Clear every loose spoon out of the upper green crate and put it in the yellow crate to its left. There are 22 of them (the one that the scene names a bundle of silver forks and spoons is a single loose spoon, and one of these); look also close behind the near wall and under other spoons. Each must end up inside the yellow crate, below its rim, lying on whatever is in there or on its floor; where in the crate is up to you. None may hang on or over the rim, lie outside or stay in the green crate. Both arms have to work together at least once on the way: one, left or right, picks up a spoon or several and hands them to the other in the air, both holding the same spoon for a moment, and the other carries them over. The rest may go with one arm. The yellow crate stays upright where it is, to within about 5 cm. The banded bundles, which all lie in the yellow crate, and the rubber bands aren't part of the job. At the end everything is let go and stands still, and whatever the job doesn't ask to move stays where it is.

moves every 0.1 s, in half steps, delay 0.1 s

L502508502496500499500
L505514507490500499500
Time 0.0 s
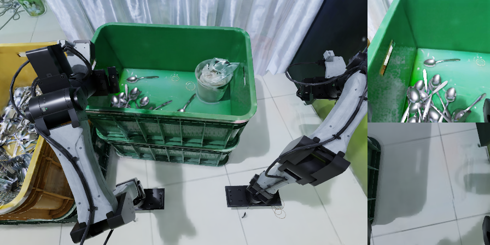C561 R606636352504588548600497498098 L437609351499554584600499502098

L512534516478500499500
L517552521466500497500
L525568522454498498484
L528580520444494498484
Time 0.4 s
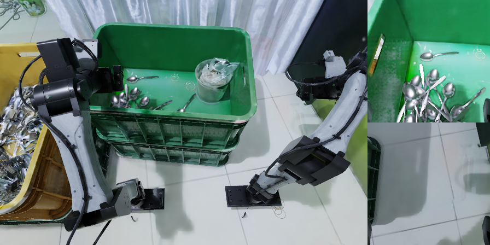C561 R606636352504588548600497498098 L439614355501563578600499499095

L526582514443492500479
L521580507445490501487
L513568496451488501483
L508552489459488503489
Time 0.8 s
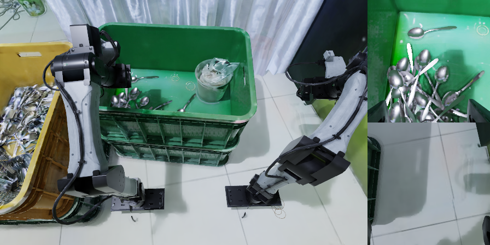C561 R606636352504588548600497498098 L445627361502581558600498499068

L504534484469490502494
L502526482477492503500
L498512482486494502500
L498506484490496501500
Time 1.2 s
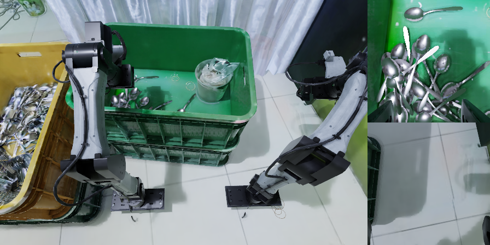C561 R606636352504588548600497498098 L446632361500588547600499502060

L498502488492496499500
L499502490494496499500
L499504490494496499500
L499504490494498499500
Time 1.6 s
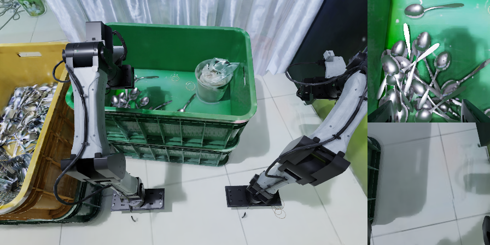C561 R606636352504588548600497498098 L446632361499589545600499503060

L499504492
L499502494
hold
hold
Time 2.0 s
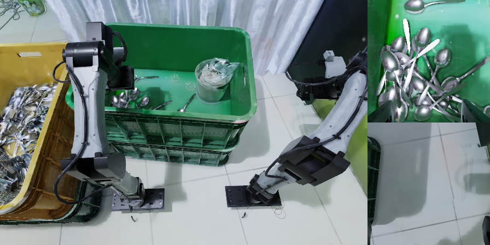C561 R606636352504588548600497498098 L446633360499590543600499503060

hold
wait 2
L494510501500494502500
L488520500498490502500
L470550496495478505493
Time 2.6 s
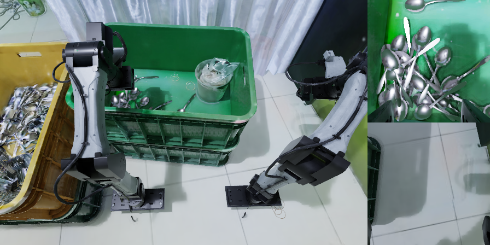C561 R606636352504588548600497498098 L446634359499591542600499504060

L456572494495470507493
L445584491497460510482
L438582494503456510485
L444570498507458511478
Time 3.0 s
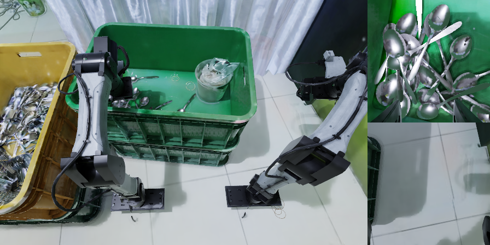C561 R606636352504588548600497498098 L441647356491594533598503517043

L452558500509462511486
L465536503511470510493
L473524504511476508500
L479508503509484505500
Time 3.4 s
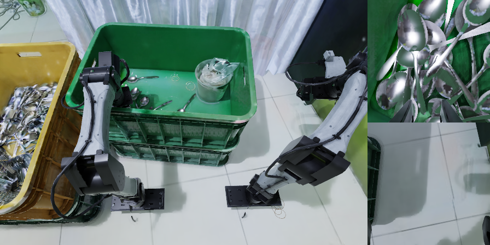C561 R606636352504588548600497498098 L436658355482594529594508533026

L484500502510490503500
L488496500508494503500
L490498497506496503500
L491500495
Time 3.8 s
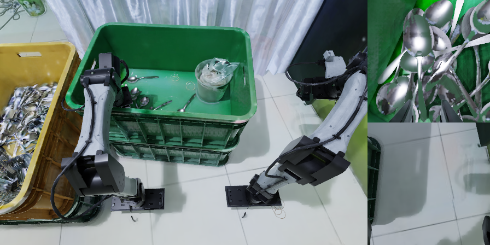C561 R606636352504588548600497498098 L435659356480593531593508537026

L491500495
L493498495
L494498499
hold
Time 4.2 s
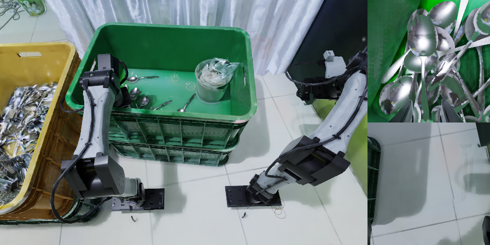C561 R606636352504588548600497498098 L434658356479592532592508538026

hold
hold
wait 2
L496516501492500501491
L491534505484500500491
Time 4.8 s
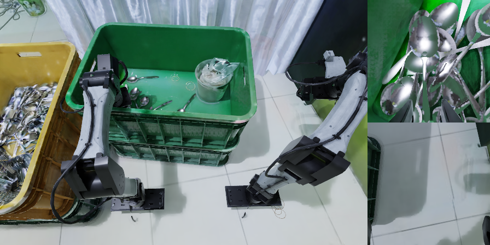C561 R606636352504588548600497498098 L433659356478592532592508538024

L487552508476500499495
L487564508470502498500
L491558505474504498500
L494546501478504499500
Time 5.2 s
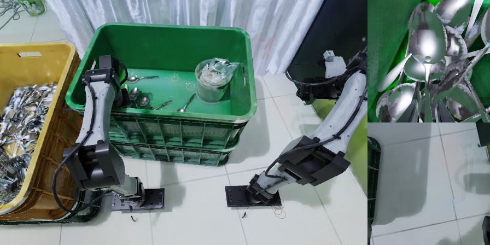C561 R606636352504588548600497498098 L431666357479595523591511539017

L496536497482504500500
L496534497482504498500
L499530496484504498500
L501526496486504498500
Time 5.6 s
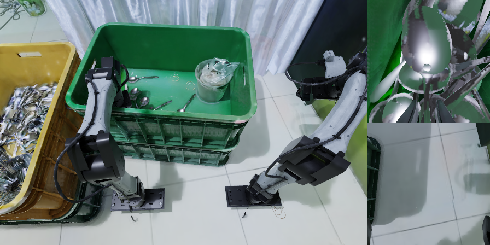C561 R606636352504588548600497498098 L430670357479596517591513538017

L503520496488504498500
L503516496490504499500
L503514496490504499483
L503512496492504499483
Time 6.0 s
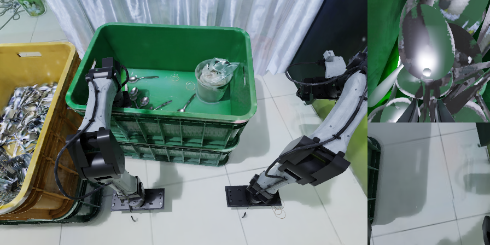C561 R606636352504588548600497498098 L430671358479597515591514538011

L503510496492504499495
L503508496494504499500
L503500496498504500500
L505490497500502500496
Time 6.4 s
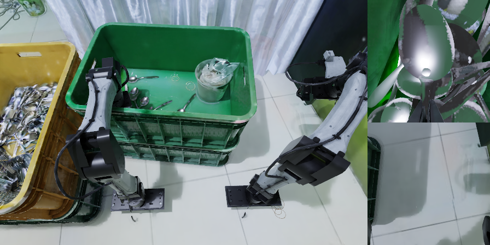C561 R606636352504588548600497498098 L430672358479597515592514537005

L506472497508502501496
L510456497514502500496
L514426502526502502496
L515400506536502503496
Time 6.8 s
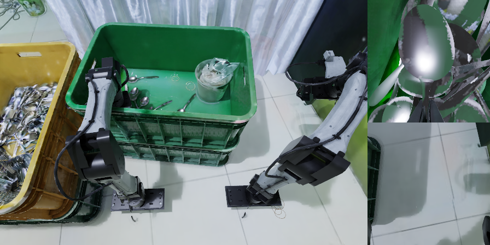C561 R606636352504588548600497498098 L430670357479596517592514537005

L517384510542502504496
L516382514542502502496
L515402510534500501496
L511420508528500500496
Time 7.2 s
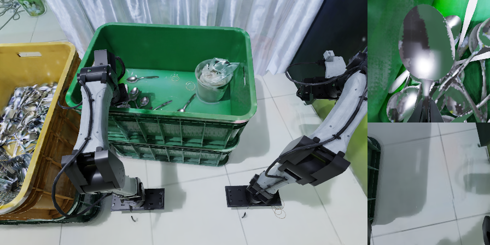C561 R606636352504588548600497498098 L431655359477591535592509539005

L512444504518500498496
L512456502514500498496
L512466500512500500496
L512472500510500499496
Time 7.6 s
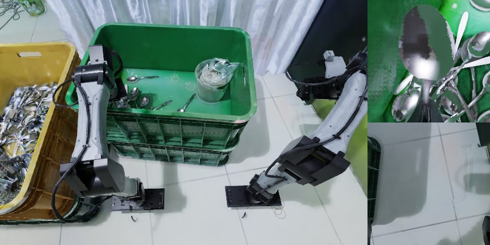C561 R606636352504588548600497498098 L431649360476588541592506540005

L510474499510500499496
L508476499508500499496
L508476499508500499496
L508476499508500499496
L506478499508500499496
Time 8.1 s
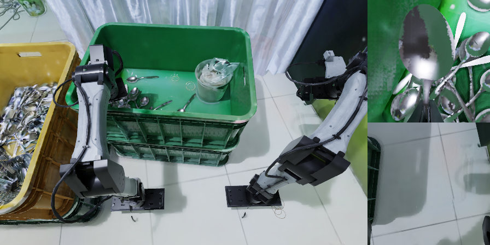C561 R606636352504588548600497498098 L432648360477588542592506539005

L504484501506500499496
L502492500
hold
L502504502
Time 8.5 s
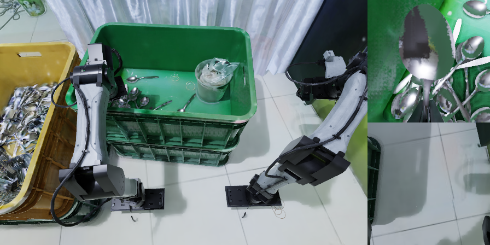C561 R606636352504588548600497498098 L432645359476586545592504540005

L502504502
L502504502
L502504502
L502504502
L502504502
L502504502
L502504502
L500504502
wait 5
L498486502504500503496
L497470506508498503496
L495434507516496504496
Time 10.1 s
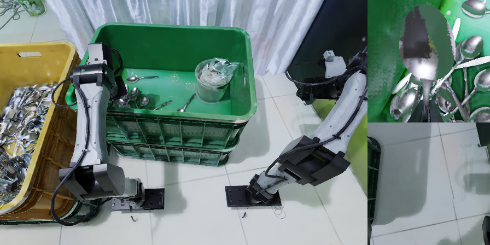C561 R606636352504588548600497498098 L433645360477586545592504540005

L491402509521494507496
L472374496529488510496
L456360484531484512496
L432364467531480512496
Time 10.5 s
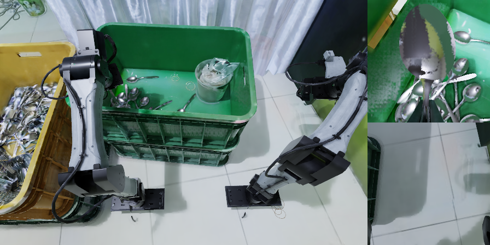C561 R606636352504588548600497498098 L432628363474578557591500541005

L411370456528476514496
L394388447524474513496
L390396449520478513496
L377426455515480512496
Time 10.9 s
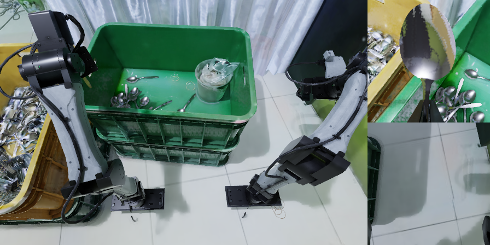C561 R606636352504588548600497498098 L417605356460563567584496554005

L366452462509482509496
L362504473498484500496
L361534485493488493496
L381580498484492482496
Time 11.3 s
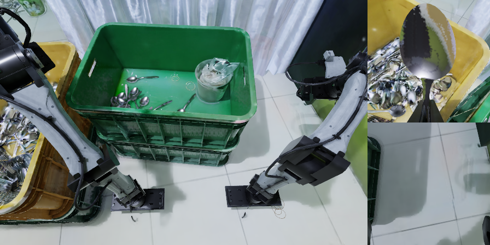C561 R606636352504588548600497498098 L392598348446558561573495568005

L398604506481494475496
L421626514478496471496
L429636515476496468496
L442646514474494466496
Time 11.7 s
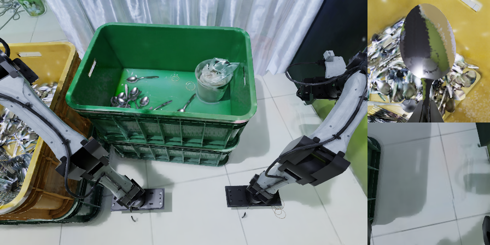C561 R606636352504588548600497498098 L376616348453574549567493574005

L448652511472494466496
L469656508472492466496
L485658506470492466496
L500646502472490470496
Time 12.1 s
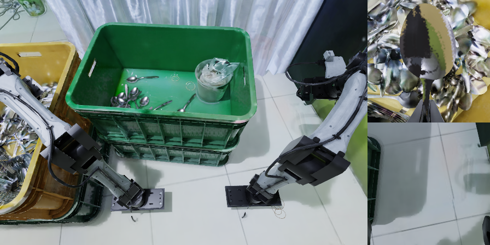C561 R606636352504588548600497498098 L370645349472591531563493577005

L510632503473490474496
L512610502478490481496
L510592503480492485496
L504568501485492492496
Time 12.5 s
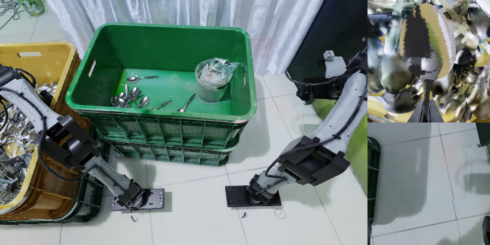C561 R606636352504588548600497498098 L372662349484597519560494580005

L500552498487492494496
L501534494490494497496
L499520496494496499496
L501516494
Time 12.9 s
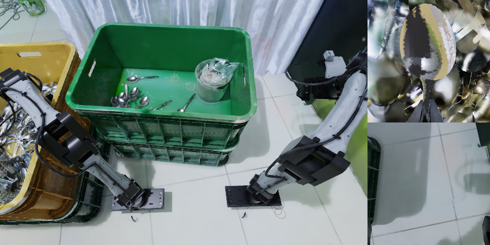C561 R606636352504588548600497498098 L373669350487598515558496582005

L501514494
L503512492494498497496
L503510492
L503510494
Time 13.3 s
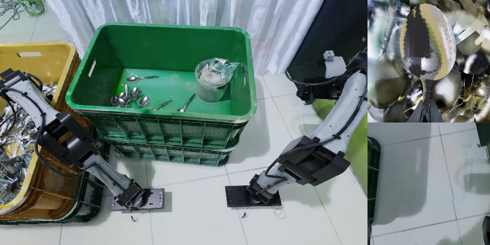C561 R606636352504588548600497498098 L372669349486598514557496582005

L503510494
L503508496
L503506496
hold
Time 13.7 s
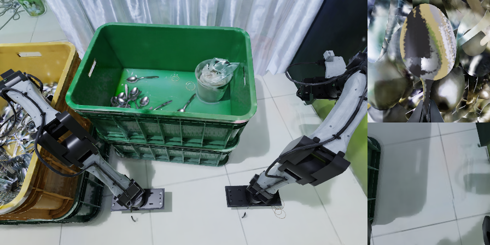C561 R606636352504588548600497498098 L372670349487598513557497582005

hold
hold
hold
R492494501503496496500 L502500500500500500518
R484490502503492494500 L502500500500500500518
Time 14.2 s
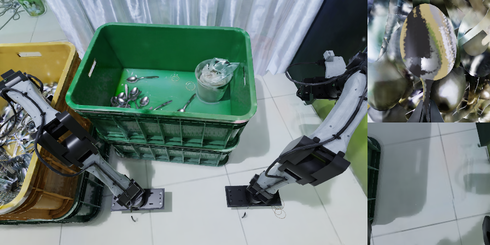C561 R606636352504588548600497498098 L372671349487598512557497582006

R467478502508484487500 L500486500504500501514
R451466501511476481500 L500472500510502503500
R436452497518468474500 L494438499519504507500
R428444496520464468500 L490406501529508510500
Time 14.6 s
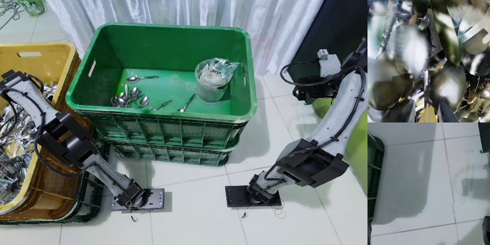C561 R600633354504586552599492507098 L373671349487598512557497582022

R426444496521462466500 L482358500540512520500
R428446498521462466500 L478320497547516527500
R433450501521462466500 L494304501548522533500
R437452502520462468500 L511304506546526532500
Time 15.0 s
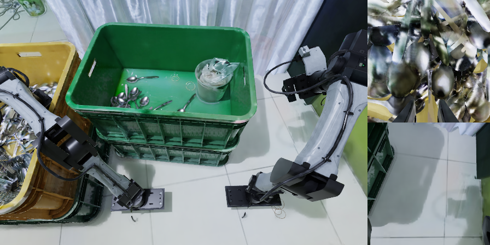C561 R588626353504580560594477524098 L369654349480594527560489579022

R437450504520462468500 L551326513540530530505
R439448504520462468500 L580340517535532527505
R437444506522462469495 L612364519527534524505
R439438504525462467495 L634372526525536526500
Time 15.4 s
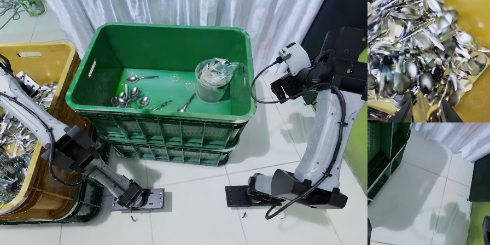C561 R576620354500575566583463542097 L373630351471584546570486570026

R439434504527460467490 L650394526521536523500
R439434504526460469492 L652408525517536521500
R438440508524460469489 L646436524512534518506
R436448510522460471492 L638460525506532517506
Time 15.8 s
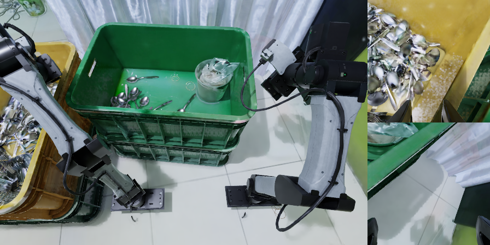C561 R564613354493569572566449555085 L398616357475577559585488552029

R433462515518460470489 L620476522504528515505
R433474519514460470492 L604480520504524515500
R432488523512460469489 L575480516506518515500
R432496523510460471492 L557480514506516515500
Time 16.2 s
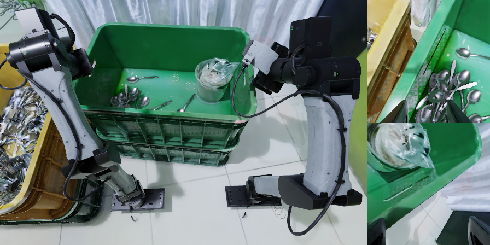C561 R551610355484566574544438565071 L420615362484577561594493534035

R430504523508460471489 L531480510508512513500
R426512524508458471492 L515478506509508511500
R424520524506458471489 L502476502511504510500
R424526524506458471492 L498472502513504510500
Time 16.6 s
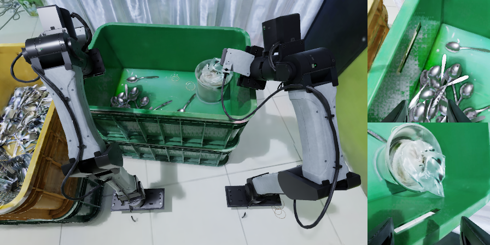C561 R538613358476569568518434573057 L427616363485579560596497527035

R426538524504458470489 L498472502513504508500
R426548526502460470492 L500470502513504508500
R426558524500460470489 L500468502513504506500
R424562524500458470492 L500468502513502506500
